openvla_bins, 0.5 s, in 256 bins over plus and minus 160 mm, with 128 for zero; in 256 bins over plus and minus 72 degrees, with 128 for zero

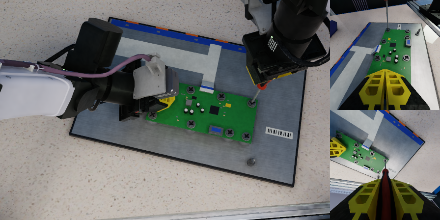R 168 -58 626, 0 39 92, 95 -28 12, 18. L 7 -24 730, 82 14 55, 3 96 -29, 0. Camera 711, 2 -37 -93

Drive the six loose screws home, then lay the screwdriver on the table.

128 128 128 127 167 221 0 128 128 128 128 128 128 0
